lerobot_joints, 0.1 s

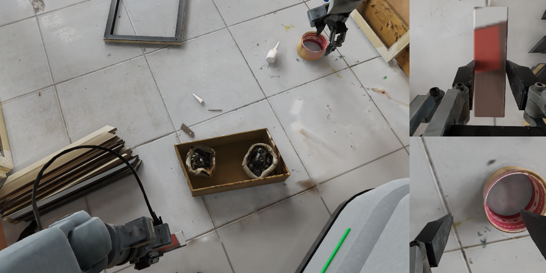R joints 18 37 -132 62 73 -3 -24, 326 -560 82, 0 1 -100, 77 -64 -1, 74. L joints -18 -64 124 -78 -32 -8 23, 329 178 73, -20 -23 -95, -83 55 4, 32. Camera 219 147 864, 23 -30 -93, -78 -62 0
{"right_j1.pos": 17.5, "right_j2.pos": 37.1, "right_j3.pos": -131.8, "right_j4.pos": 62.1, "right_j5.pos": 73.5, "right_j6.pos": -2.6, "right_j7.pos": -24.1, "right_grip.pos": 73, "left_j1.pos": -18.1, "left_j2.pos": -64.4, "left_j3.pos": 123.5, "left_j4.pos": -78.1, "left_j5.pos": -32.0, "left_j6.pos": -7.8, "left_j7.pos": 23.3, "left_grip.pos": 31}

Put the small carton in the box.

{"right_j1.pos": 17.5, "right_j2.pos": 37.1, "right_j3.pos": -131.8, "right_j4.pos": 62.1, "right_j5.pos": 73.5, "right_j6.pos": -2.6, "right_j7.pos": -24.1, "right_grip.pos": 73, "left_j1.pos": -19.8, "left_j2.pos": -67.6, "left_j3.pos": 121.9, "left_j4.pos": -79.8, "left_j5.pos": -34.4, "left_j6.pos": -5.2, "left_j7.pos": 26.6, "left_grip.pos": 0}
